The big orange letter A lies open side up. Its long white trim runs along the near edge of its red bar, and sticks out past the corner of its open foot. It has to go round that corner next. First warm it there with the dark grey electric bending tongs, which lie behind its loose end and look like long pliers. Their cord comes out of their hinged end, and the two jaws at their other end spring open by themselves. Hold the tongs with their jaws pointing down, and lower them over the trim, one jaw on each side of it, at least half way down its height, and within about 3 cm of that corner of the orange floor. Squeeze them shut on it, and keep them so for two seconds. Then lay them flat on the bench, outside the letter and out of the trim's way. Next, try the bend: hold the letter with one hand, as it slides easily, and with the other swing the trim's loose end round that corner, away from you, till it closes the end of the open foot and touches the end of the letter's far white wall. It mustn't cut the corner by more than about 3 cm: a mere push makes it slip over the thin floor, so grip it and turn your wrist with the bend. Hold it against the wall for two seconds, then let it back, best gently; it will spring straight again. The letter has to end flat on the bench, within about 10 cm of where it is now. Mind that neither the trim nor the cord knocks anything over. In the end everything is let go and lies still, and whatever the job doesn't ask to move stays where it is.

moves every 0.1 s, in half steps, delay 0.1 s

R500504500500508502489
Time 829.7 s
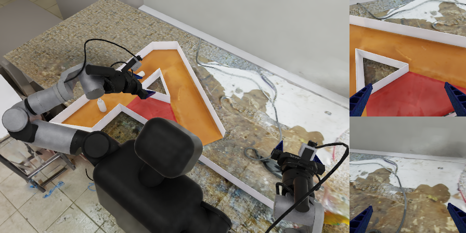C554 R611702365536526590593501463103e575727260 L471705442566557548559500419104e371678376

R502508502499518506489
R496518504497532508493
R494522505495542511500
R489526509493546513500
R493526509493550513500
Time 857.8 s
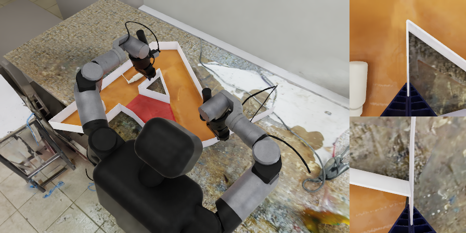C554 R551754402522597513557498418003e569678340 L465752492519595524579500439003e420678423

R479498512502494504499 L504500498
R479500510502496504499 L506500497
R479500510502496504499 L508500497
R481500508502496504499 L508500497
R481500508502496504499 L508500497
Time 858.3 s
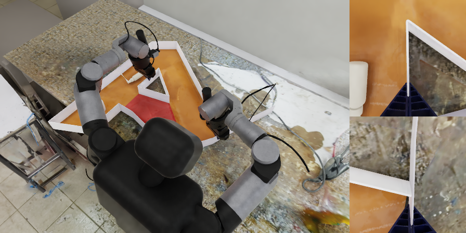C554 R551754402522597513558498418003e569678340 L465752493519595524579500439003e419678423

R481500508502496504499 L508500497
R481500508502496504499 L508500497
R481500508502496504499 L508500497
R481500508502496504499 L508500497
R481500508502496504499 L508500497
R481500508502496504499 L508500497
R481500508502496504499 L508500497
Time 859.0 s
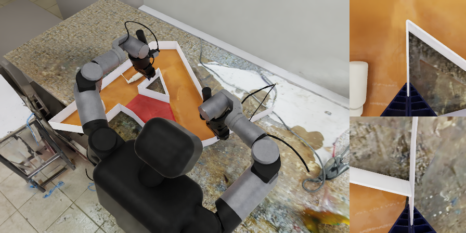C554 R551754402522597513558498418003e569678340 L465752493519595524579500439003e419678423

R481500508502496504499 L508500497
R481500508502496504499 L508500497
R481500508502496504499 L508500497
R481500508502496504499 L508500497
R481500508502496504499 L508500497
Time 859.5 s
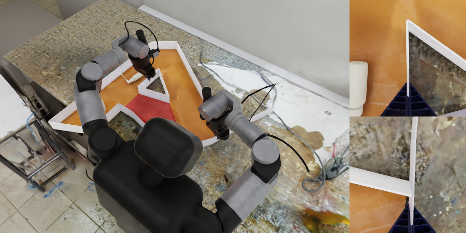C554 R551754402522597513558498418003e569678340 L465752493519595524579500439003e419678423

R481500508502496504499 L508500497
R481500508502496504499 L508500497
R481500508502496504499 L508500497
R481500508502496504499 L508500497
R481500508502496504499 L508500497
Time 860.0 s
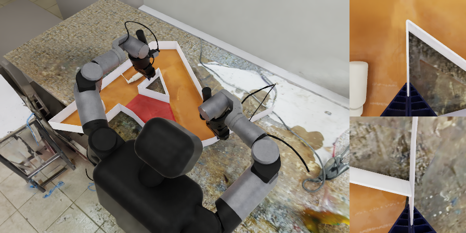C554 R551754402522597513558498418003e569678340 L465752493519595524579500439003e419678423

R481500508502496504499 L508500497
R481500508502496504499 L508500497
R481500508502496504499 L508500497
R481500508502496504499 L508500497
R481500508502496504499 L508500497
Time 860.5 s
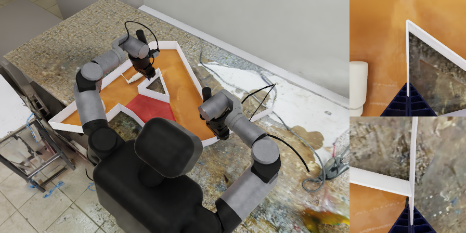C554 R551754402522597513558498418003e569678340 L465752493518595524579500439003e419678423

R481500508502496504499 L508500497
R486500497502504504499 L508500497
R493500487502512504499 L508500497
R501500470502524504499 L508500497
R508500457500534504499 L508500497
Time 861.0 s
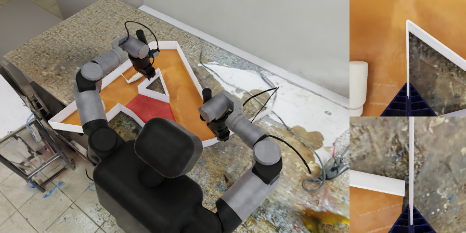C554 R552754400522597512551499414002e570678339 L465752493518595524579500439003e419678423

R509500449500538502499 L508500497
R507500447500538502499 L508500497
R503500447500538502499 L508500497
R501500448500540502499 L508500497
R499500450500540500499 L508500497
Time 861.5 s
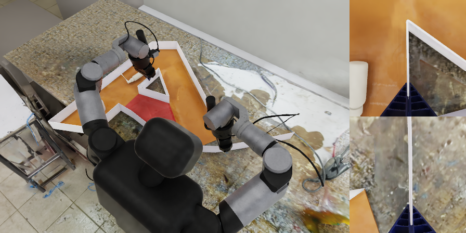C554 R555754387524597504515500401002e575676332 L465752493519595524579500439003e419678423

R497500450500540500499 L508500497
R493500452500540500499 L506500497
R491500453500540502499 L504500498
R485500453500538502499
R483500455500540500499
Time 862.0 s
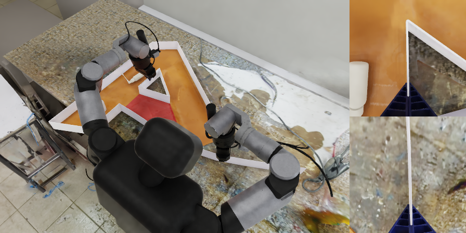C554 R554754374523597495476500403002e579674327 L466752492519595523579499439003e420678423

R480500458498540500499
R478500458498538500499
R480500466500532500499
R483500472500526500499
R486500479500518500499
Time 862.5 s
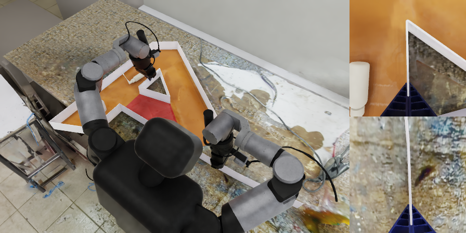C554 R549754364520597487444500417002e580673324 L466752492519595523579499439003e420678423

R488500485500512500499
R493500493500506500499
hold
hold
hold
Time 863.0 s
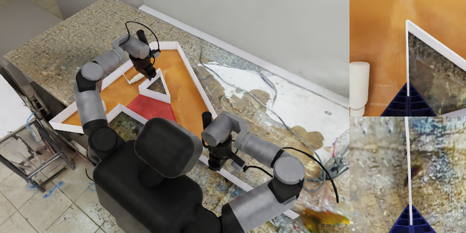C554 R547754362519597486438500422002e580672323 L466752492519595523579499439003e420678423

hold
hold
R500500500500500500539 L498500502500500500539
R500500500500500500539 L500500502500500500539
R500500500500500500529 L496502500500500502529
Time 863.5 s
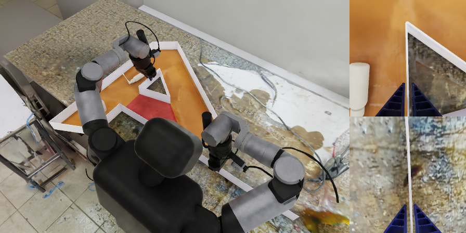C554 R547754362519597485438500422021e580672323 L466751492520595524579499439021e420678423

R500500500500500500509 L498504498500500502509
L498504498
hold
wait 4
R500480500 L500482500
R500462500 L500464500
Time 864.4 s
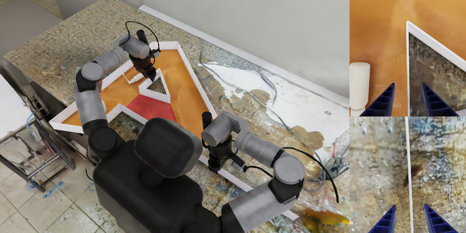C554 R547754361519597485438500422040e580671323 L466751492519595524579499438040e420678423

R503430506 L500430502
R501410506 L500406502
R501410508 L504406504
R501420506 L504418502
R502442504 L502442500
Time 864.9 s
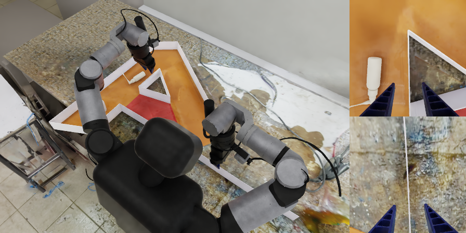C554 R547736361519597485438500422040e578664321 L466733492519595524579500438040e422673422

R503460506 L502460502
R500482502 L502482500
R500492502 L502492500
hold
hold
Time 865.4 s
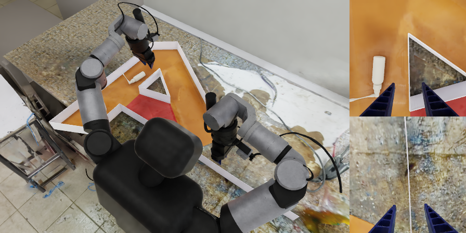C554 R547729361519597485438500422040e577661320 L466727492519595524579500439040e424671422

hold
hold
hold
hold
hold
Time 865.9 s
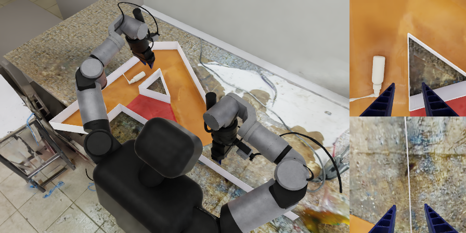C554 R547729362519597485438500422040e577661320 L466727492519595524579500439040e424671422

hold
hold
hold
hold
hold
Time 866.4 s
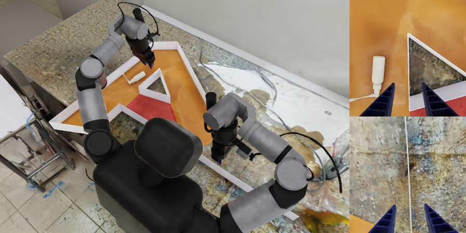C554 R547729362519597485438500422040e577661320 L466727492519595524579499439040e424671422

done
